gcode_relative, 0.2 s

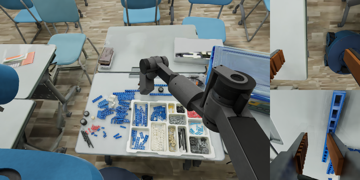R 567 -155 31, 22 37 -90, -97 -5 -25, 21. L 305 434 224, -2 -3 -100, 7 -100 2, 68. Camera 79 -212 749, 54 10 -84, 7 -100 -7

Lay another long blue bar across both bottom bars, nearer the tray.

T1 G91 G1 X-9.4 Y-1.3 Z-3.4 A1.4 B4.5 C-5.4 S21.7
